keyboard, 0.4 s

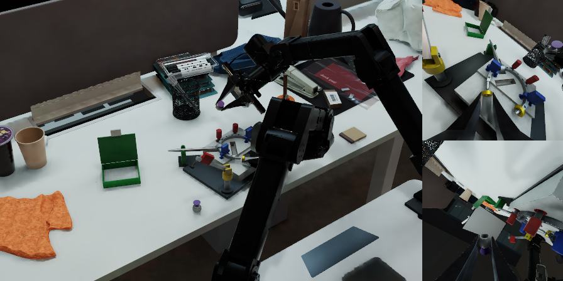R 24 793 1215, -79 42 -45, 61 55 -57, 20. L 90 872 1081, -85 43 30, 15 -34 93, 18. Camera 918, 0 60 80, 100 0 0

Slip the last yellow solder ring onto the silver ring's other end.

R> x11 L> a2 f1 e1 l1 x13
